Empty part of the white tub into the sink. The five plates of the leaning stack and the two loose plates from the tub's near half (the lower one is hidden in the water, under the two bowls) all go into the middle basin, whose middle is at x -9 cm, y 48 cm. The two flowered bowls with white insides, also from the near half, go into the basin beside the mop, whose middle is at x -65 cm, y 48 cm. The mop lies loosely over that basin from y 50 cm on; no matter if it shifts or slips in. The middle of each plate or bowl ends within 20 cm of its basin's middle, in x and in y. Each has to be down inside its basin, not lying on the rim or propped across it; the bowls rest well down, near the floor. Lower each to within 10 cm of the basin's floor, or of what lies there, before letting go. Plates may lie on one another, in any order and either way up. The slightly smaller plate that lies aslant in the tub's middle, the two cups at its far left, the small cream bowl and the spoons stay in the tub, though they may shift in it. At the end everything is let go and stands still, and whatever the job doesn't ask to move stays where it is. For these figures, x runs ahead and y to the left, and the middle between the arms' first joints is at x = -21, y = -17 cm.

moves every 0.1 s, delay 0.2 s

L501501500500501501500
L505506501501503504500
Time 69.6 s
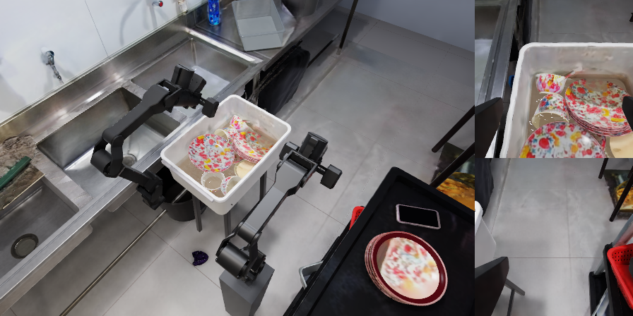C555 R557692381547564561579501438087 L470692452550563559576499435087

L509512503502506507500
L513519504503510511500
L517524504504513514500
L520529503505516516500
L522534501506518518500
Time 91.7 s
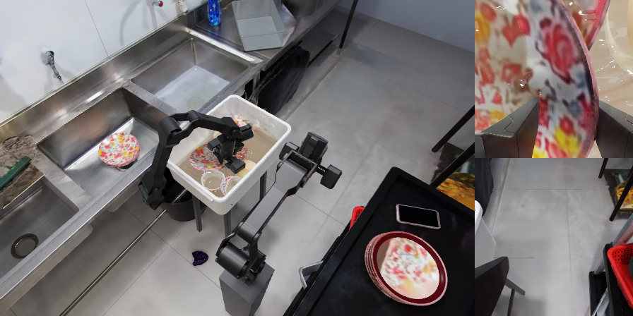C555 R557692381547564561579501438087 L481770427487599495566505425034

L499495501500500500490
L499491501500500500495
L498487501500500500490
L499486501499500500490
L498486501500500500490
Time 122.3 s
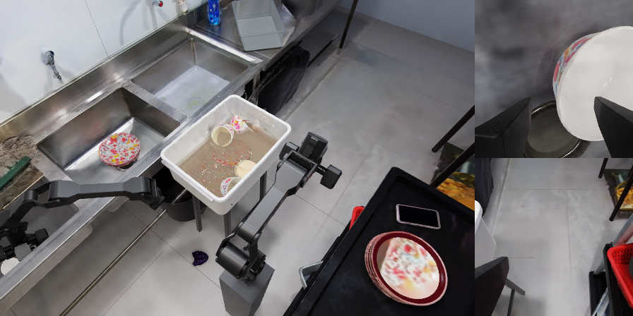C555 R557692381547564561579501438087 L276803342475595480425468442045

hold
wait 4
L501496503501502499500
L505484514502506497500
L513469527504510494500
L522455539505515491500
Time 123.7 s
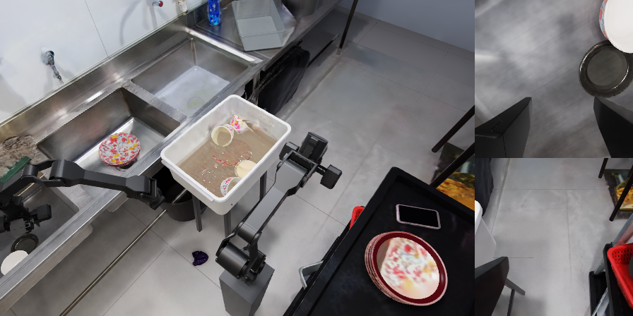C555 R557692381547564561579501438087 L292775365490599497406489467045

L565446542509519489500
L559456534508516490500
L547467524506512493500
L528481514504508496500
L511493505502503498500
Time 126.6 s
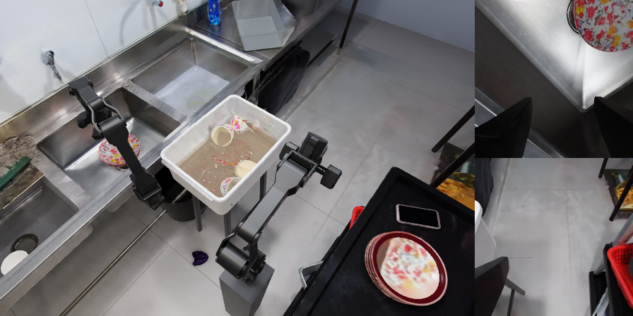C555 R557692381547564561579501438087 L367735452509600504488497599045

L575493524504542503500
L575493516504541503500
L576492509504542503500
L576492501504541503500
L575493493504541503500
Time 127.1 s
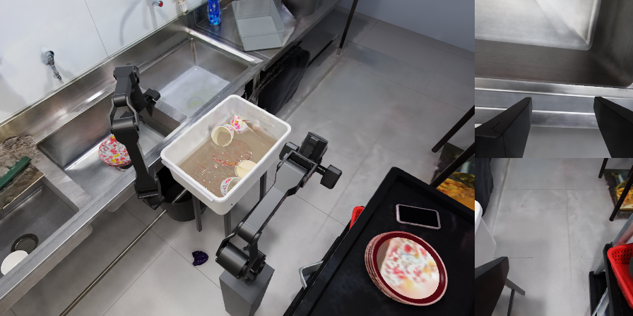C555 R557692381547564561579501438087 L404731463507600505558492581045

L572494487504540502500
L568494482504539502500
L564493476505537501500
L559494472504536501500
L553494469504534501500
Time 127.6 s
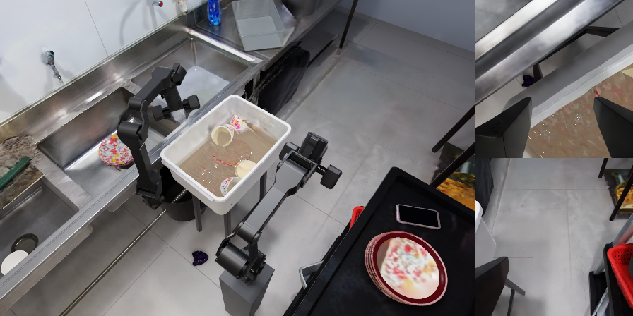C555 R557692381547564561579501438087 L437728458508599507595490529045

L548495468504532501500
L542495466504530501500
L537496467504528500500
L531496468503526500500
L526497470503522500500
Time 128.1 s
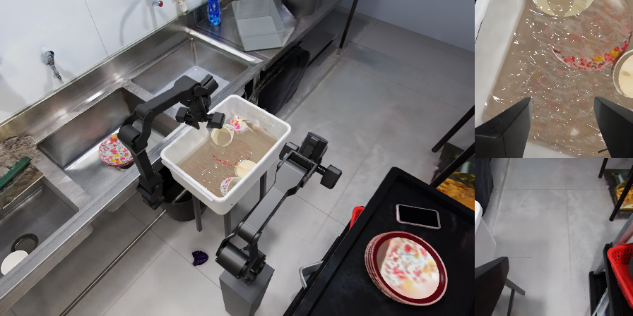C555 R557692381547564561579501438087 L465725440512599508594491466045

L521497472503520500500
L516498476502516500500
L512498482502513500500
L508499487502509500500
L505499492501505500500
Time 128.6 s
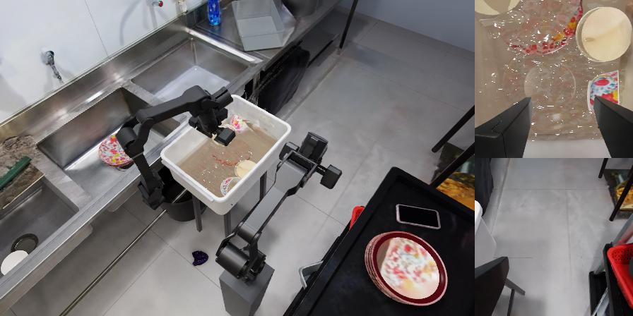C555 R557692381547564561579501438087 L476723426516598508576493435045

L502500497
hold
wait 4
L503508496497499499500
L513530483490498497500
L519553468482495495500
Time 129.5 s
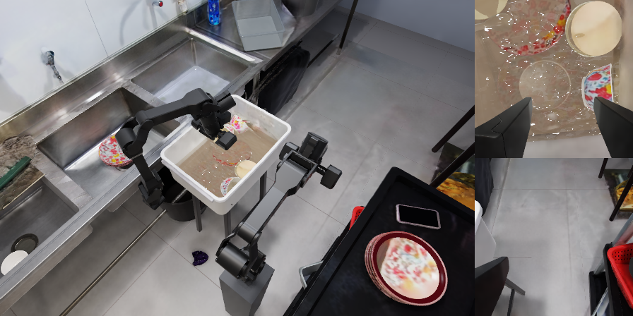C555 R557692381547564561579501438087 L477723423517598508572493430045

L518565457477493495500
L510558457478494496500
L503538468485496498500
L501516486494498499500
L501503498
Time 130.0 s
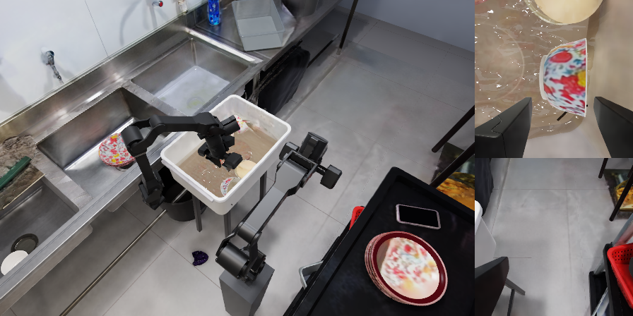C555 R557692381547564561579501438087 L483747406523595480576469443045

hold
hold
hold
hold
L501504498499499500511
L503508496498499500511
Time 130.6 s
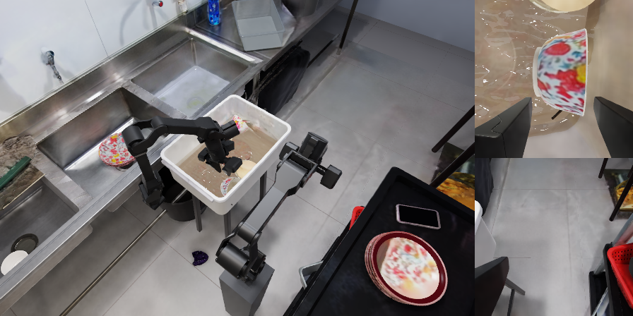C555 R557692381547564561579501438087 L483750404524595478577468445045

L503511495498499500506
L503511494499498500500
L503511496
L503511497
L503511497
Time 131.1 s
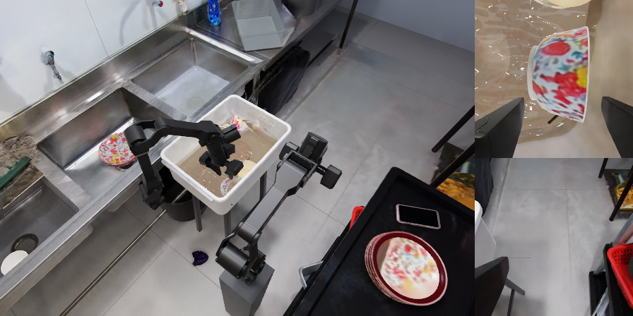C555 R557692381547564561579501438087 L485754402524594476578466447056

L503511497
L502510498
L502509499
L501507499
L501504499
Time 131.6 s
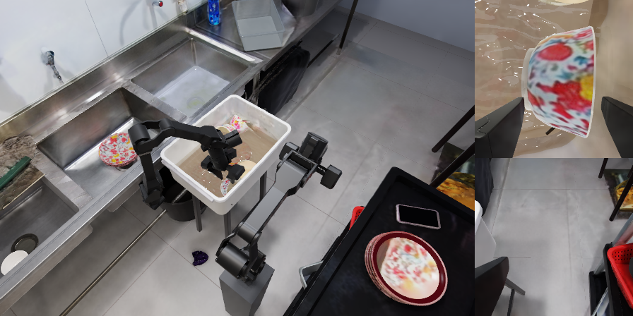C555 R557692381547564561579501438087 L486759401524594476578466447056

L496504502500500500488
L491505505500500500488
L489506507500500500488
L489504507501501500495
L490504506501500500489
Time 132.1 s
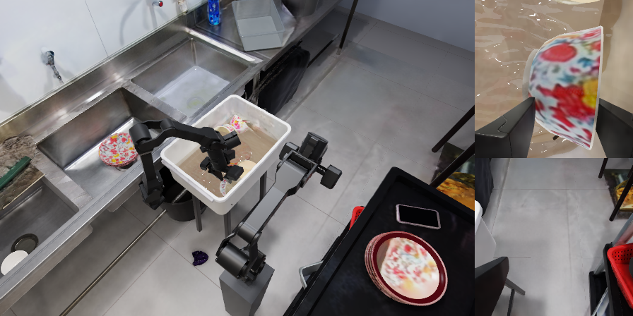C555 R557692381547564561579501438087 L484762402524594476578467448040

L490505506501500501500
L490507506502500501491
L491507506
L491508506502500502492
L491509506
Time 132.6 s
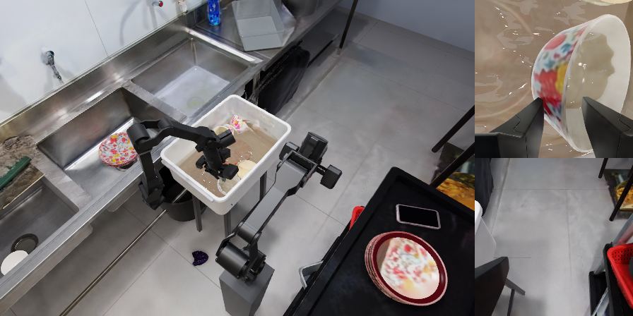C555 R557692381547564561579501438087 L480764405524595478578468447027

L492509506502500502493
L492510504
L493511504502501502494
L494511504
L496507502501500501500
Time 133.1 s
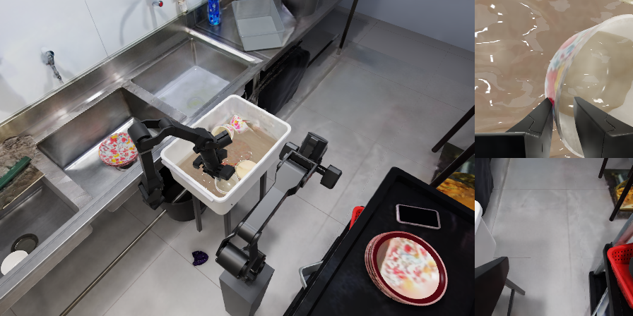C555 R557692381547564561579501438087 L475769408521596481579472446014

L496506501501500501500
L497508501501500502500
L497508502
L497507502501500501500
L498506501502500501500
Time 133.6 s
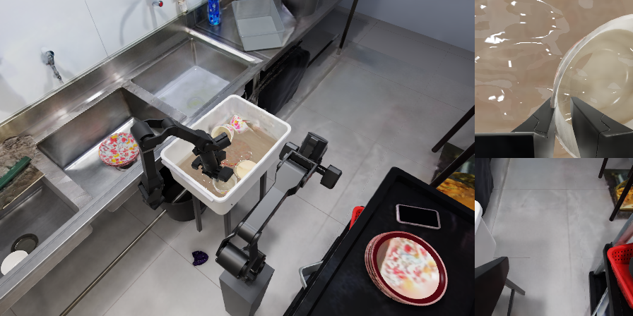C555 R557692381547564561579501438087 L473773409519597483580475445011

L498504500501500501489
L499501500500500501489
L499498500500500500495
L499496500
L499492500
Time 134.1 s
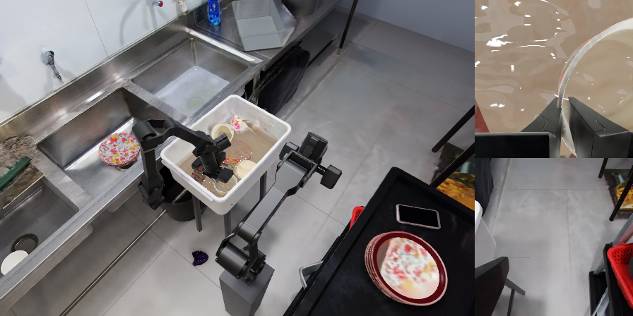C555 R557692381547564561579501438087 L473774410519597484580475445003

L499488500
L500486500
L500486500
L501491501
L500497500
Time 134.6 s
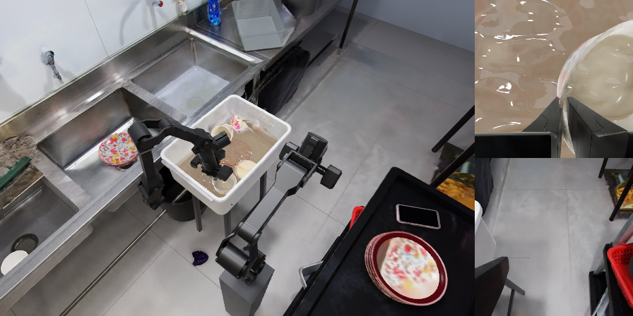C555 R557692381547564561579501438087 L472770410518597484580477445002

hold
hold
L501496502500499500498
L501483508500495499498
L501466516500489497498
L499450522500484495498
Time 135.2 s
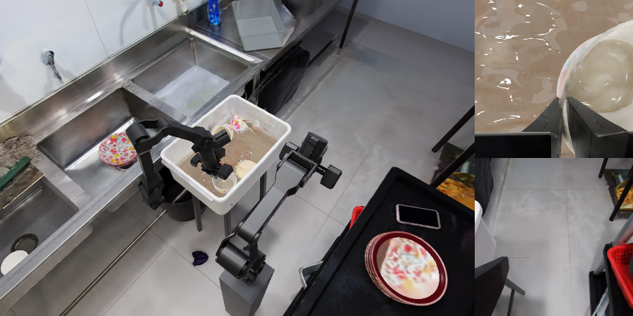C555 R557692381547564561579501438087 L473767410518597485580476445002

L493437522500481494498
L485428519501479494498
L478426513500478494498
L473427506500478493498
L470435498500480493498
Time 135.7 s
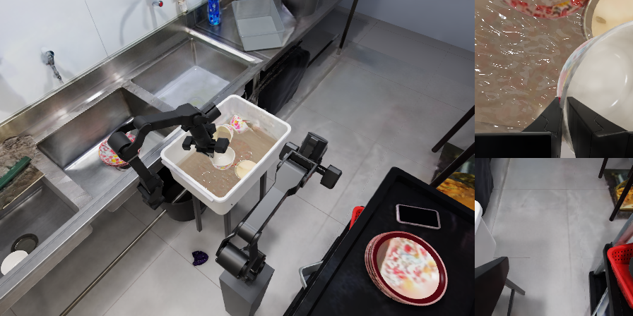C555 R557692381547564561579501438087 L470738420530595492591470472002

L471445491501483494498
L476459490501487496498
L485476492500492498498
L494491497500497499498
L499498499
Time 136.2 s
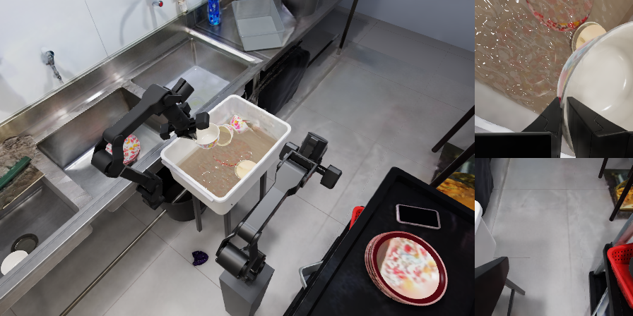C555 R557692381547564561579501438087 L457711419539592504592461499002

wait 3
L499500502500499500498
L497500506499496500498
L494500513499492500498
L491500520499487500498
L486501525499482501498
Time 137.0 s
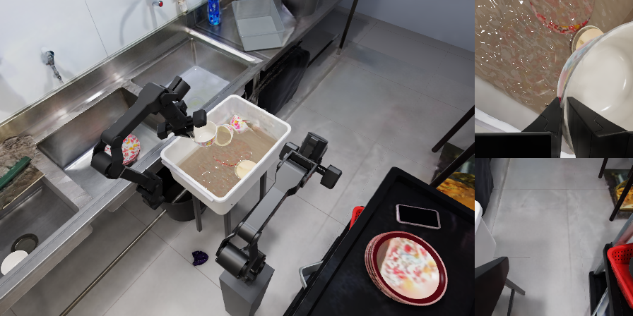C555 R557692381547564561579501438087 L455709420539592505592461504002

L481501531499478501498
L475501535498474500498
L468502538498471500498
L461502540498468500498
L453503540498465500498
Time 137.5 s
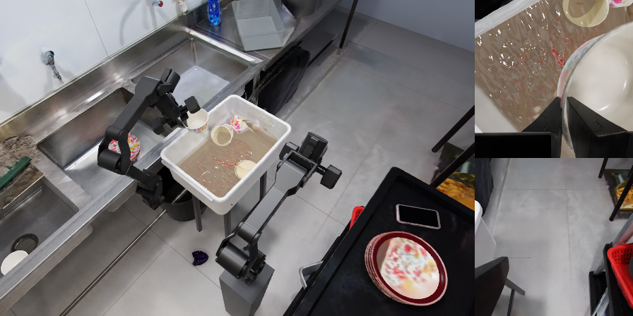C555 R557692381547564561579501438087 L447710435535592516585462537002

L445503539498463499498
L437504535498461499498
L429504530498459499498
L421505523499457498498
L414506515499456498498
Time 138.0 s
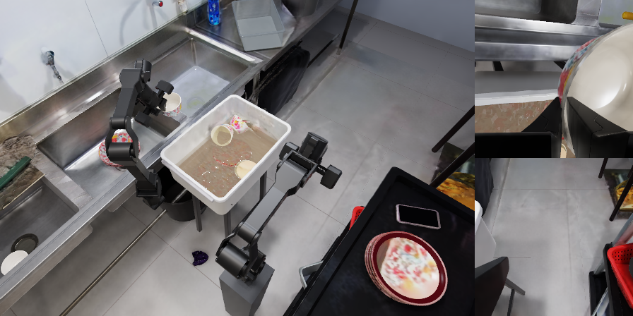C555 R557692381547564561579501438087 L424712454522593529551464578002

L410507506499455498498
L407507495500454498498
L405508483500454498498
L406509472501455498498
L408510460501455499498
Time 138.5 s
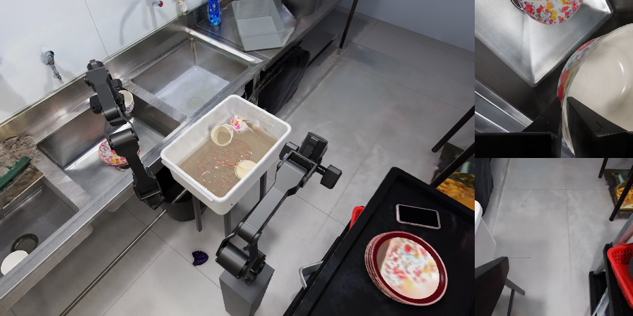C555 R557692381547564561579501438087 L376716460496594535472466590002

L413510450501455499498
L419510441501456499498
L427510433502458499498
L435511427502459500498
L445510423502461500498
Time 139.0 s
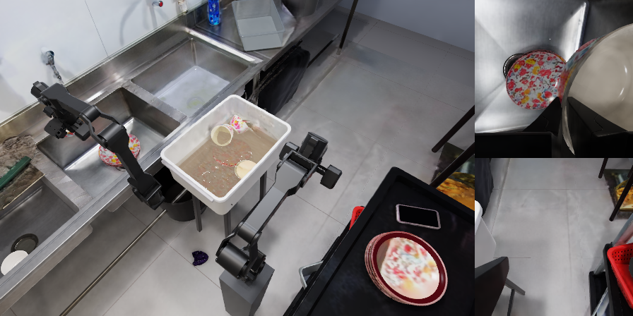C555 R557692381547564561579501438087 L331721438474594523416466543002

L455510423502464500498
L464510424502467500498
L471509428502469501498
L479509433501472501498
L485508440501476501498
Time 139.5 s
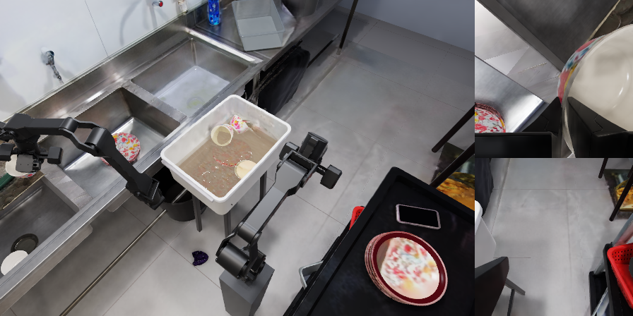C555 R557692381547564561579501438087 L307726403465593508407466489002

L490506448501480501498
L494506458501484500498
L497503470501489500498
L498501483501494500498
L499500494
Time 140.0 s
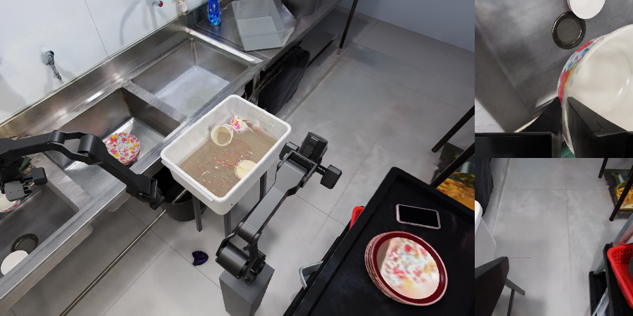C555 R557692381547564561579501438087 L299730373464593494420466451002

hold
hold
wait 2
L497507499500498500498
L488528496500494499498
L479555492501488498498
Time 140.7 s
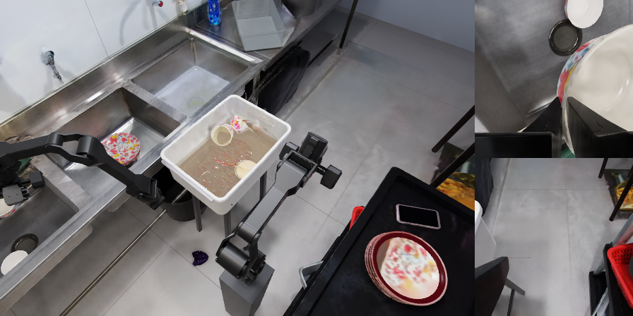C555 R557692381547564561579501438087 L298730370464593493422466448002

L476580490502483498498
L480596488502480498498
L488604489502478497498
L498601490501479498498
L507591492500481499498
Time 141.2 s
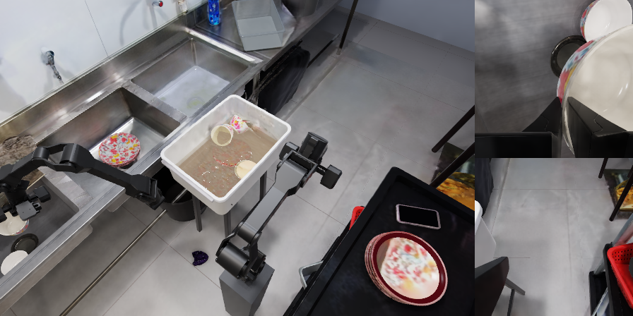C555 R557692381547564561579501438087 L290766366470595487436470429002

L511571494500485499498
L508543496500490499498
L504517498500496500498
L500503499
hold
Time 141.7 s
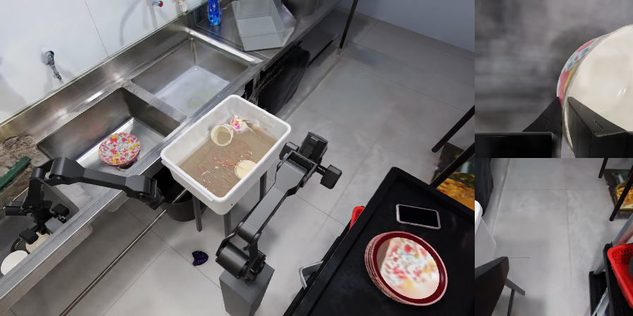C555 R557692381547564561579501438087 L294801363478595480456472415002

hold
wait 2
L499504500
L499509500
L499509501
L500507501
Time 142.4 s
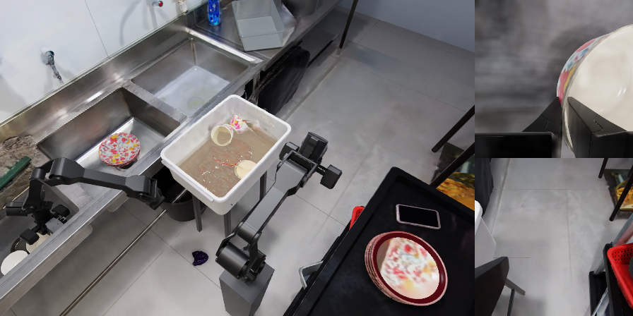C555 R557692381547564561579501438087 L293802363477595480456471415002

L500506500
L500505500
L500504500
L500502500
hold
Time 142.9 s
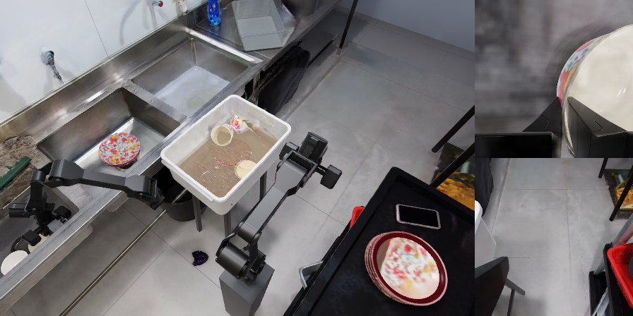C555 R557692381547564561579501438087 L293805363477595480456471415002

L500501500500500500514
L500501500500500500513
L500501500500500500512
hold
hold
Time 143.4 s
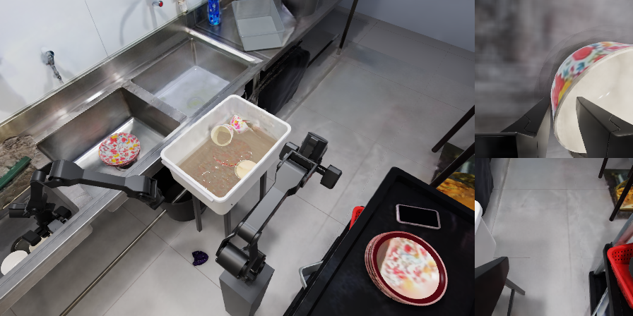C555 R557692381547564561579501438087 L293806363477595480456471415019

hold
hold
L500500501500500500516
L500499500500500500516
L501494500500500500511
L502491502
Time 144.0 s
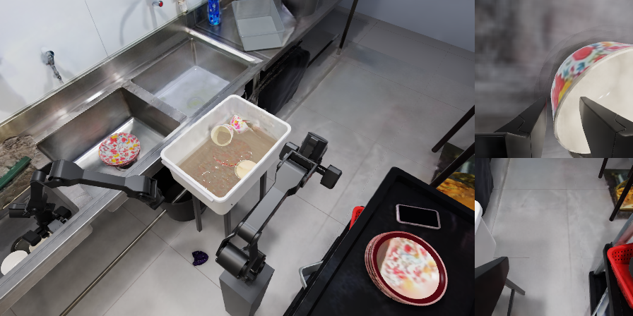C555 R557692381547564561579501438087 L293806363477595480456471415024

L504488503500500500508
L505488504500500500505
L504487504500500500508
L504487503500499500505
L503492501
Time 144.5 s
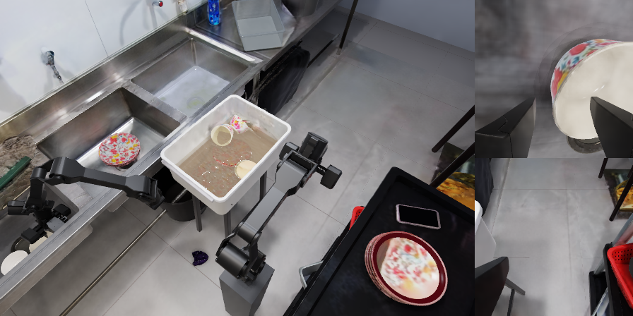C555 R557692381547564561579501438087 L294801364476595480456471415040

L501497501
hold
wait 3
L494487502499503501500
L480453508497510504500
L467410516494517509500
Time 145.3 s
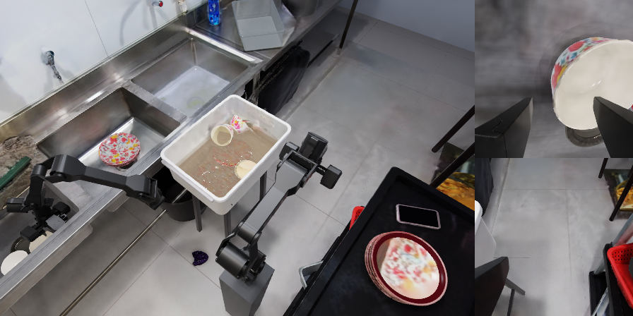C555 R557692381547564561579501438087 L295798365476595479456471415044

L467379523491522512500
L479372525490523512500
L493388522491520511500
L502426515494513507500
L502470505498505503500
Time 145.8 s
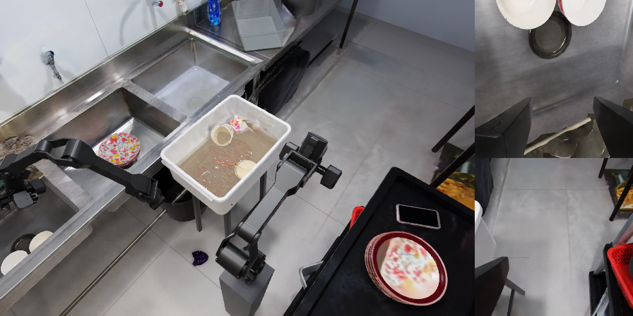C555 R557692381547564561579501438087 L282755373457588480440455434044

L501496501
hold
hold
hold
hold
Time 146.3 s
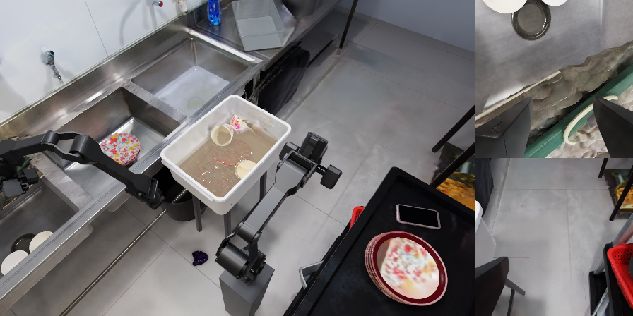C555 R557692381547564561579501438087 L282736377449584481436448443044

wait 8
L501500502
L501499510499503499500
L502498521499506499500
L503497534500508499500
L506498544500511499500
L510497553500514498500
L515496561499517498500
L521495568499519498500
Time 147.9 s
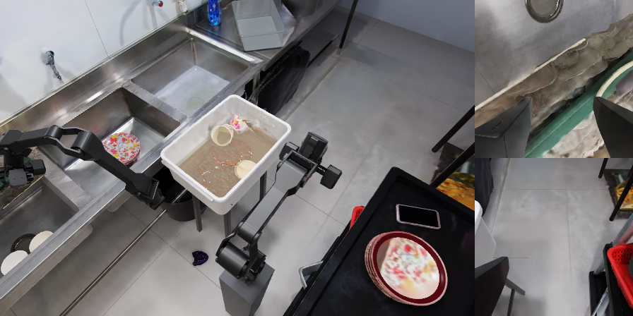C555 R557692381547564561579501438087 L285736392449585488428450452044

L528496574499521497500
L535495578499523497500
L543495580498524497500
L552494579498526497500
L561494578498528497500
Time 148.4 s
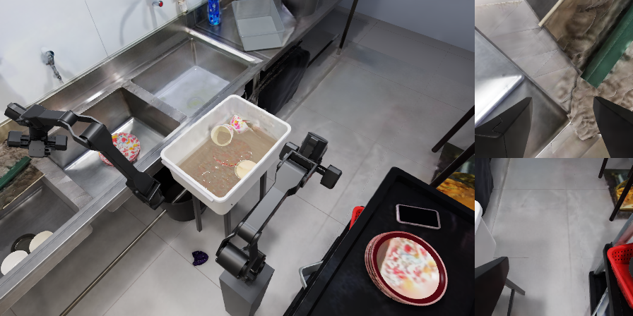C555 R557692381547564561579501438087 L297734424451587502415453478044

L571495575498529497500
L579494570497530497500
L586494563497531497500
L592494554497531498500
L598495545497532498500
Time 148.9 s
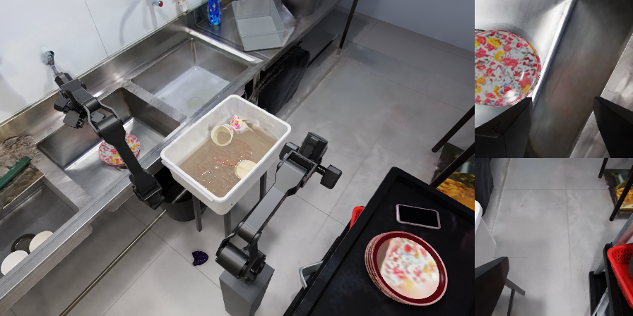C555 R557692381547564561579501438087 L335731465463590522414458528044

L602495535496533498500
L604495524496533498500
L603495512496532499500
L602495501496533499500
L599495491496533499500
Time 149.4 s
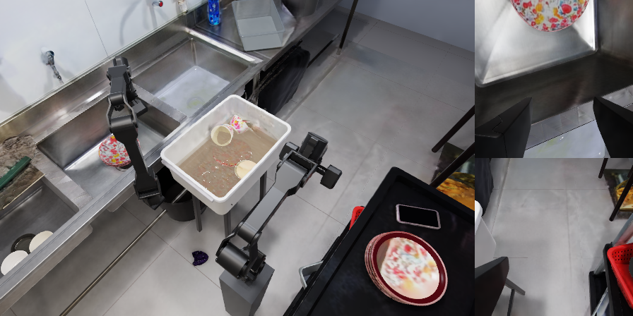C555 R557692381547564561579501438087 L386728483483593532442464573044

L594495481496532499500
L589496473496531500500
L582496466497530500500
L574496460497529500500
L565495456497528501500
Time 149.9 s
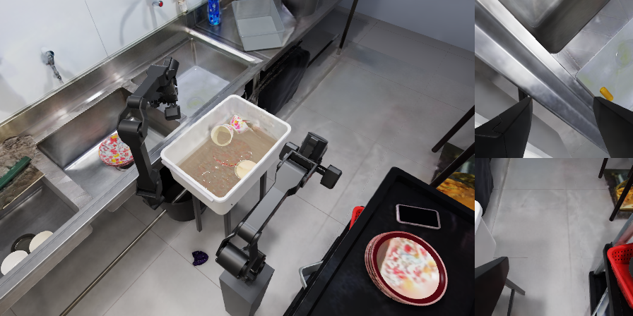C555 R557692381547564561579501438087 L434726474502595530490470595044

L558496453497527501500
L550497452497526501500
L542497453497524501500
L535498454498522501500
L528497457498519501500
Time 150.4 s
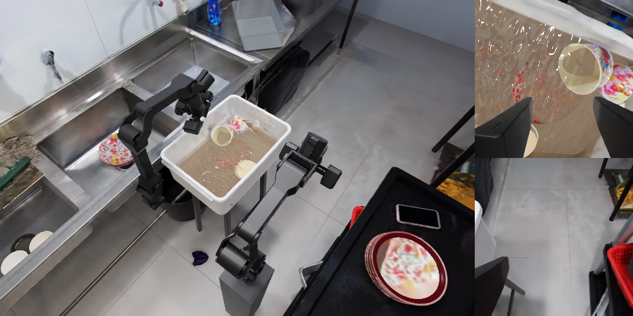C555 R557692381547564561579501438087 L464724450513597521536476590044

L523497461498517501500
L517498466499515501500
L514498471499513500500
L509498477499510500500
L506498483499507500500
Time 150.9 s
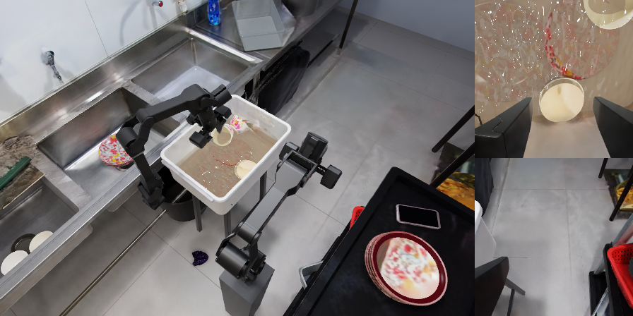C555 R557692381547564561579501438087 L475723431517598513561479577044

L503499490500504501500
L501500496
hold
hold
hold
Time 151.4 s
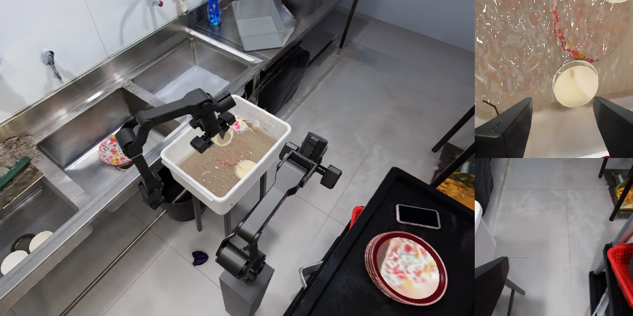C555 R557692381547564561579501438087 L478723423517598510569481570044

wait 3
L504505499499500499500
L515521494495500499500
L527543487489500499500
L535562478484499499500
L534572469481498500500
L528577461480498501500
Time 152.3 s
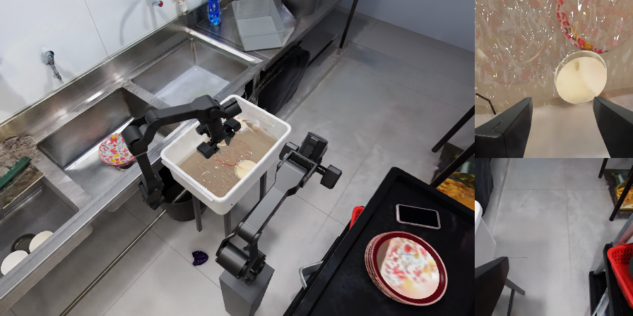C555 R557692381547564561579501438087 L485734420518598501569487571044

L519574457481498502500
L509565459483498503500
L502549466486498502500
L499530478491498502500
L499512491496499501500
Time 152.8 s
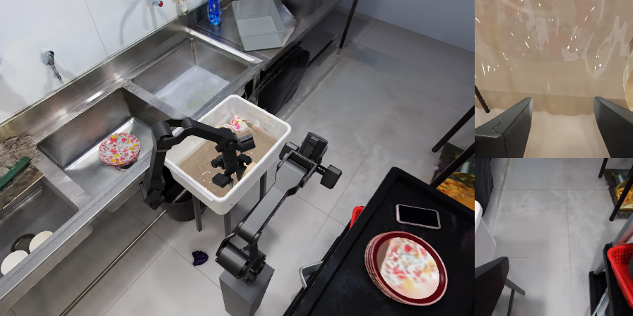C555 R557692381547564561579501438087 L495769400515595472566512574044

L500503498
hold
hold
hold
L500504499500500500477
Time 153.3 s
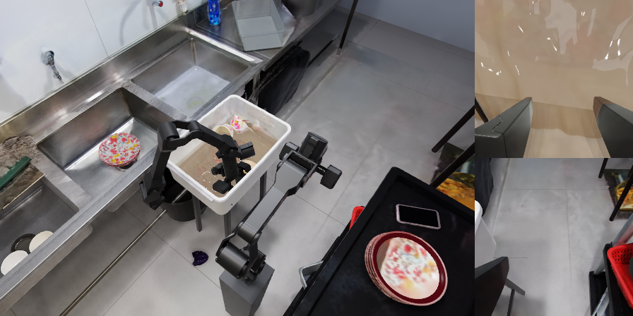C555 R557692381547564561579501438087 L494774397514593467564517575044

L501509499500500500477
L501511498500500500487
L501511498500500500507
L502511498501500500492
L502512498
